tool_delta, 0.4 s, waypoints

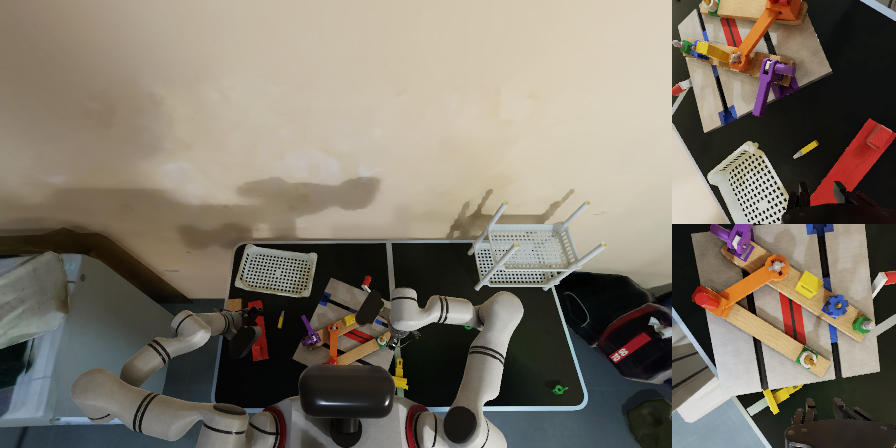R 177 1132 260, 8 100 0, 51 -4 86, 24. L -247 1177 334, 30 90 32, -63 44 -64, 34. Camera 1329, 0 87 50, 100 0 0

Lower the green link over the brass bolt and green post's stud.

R398617554497498472506 L500500500500500500501
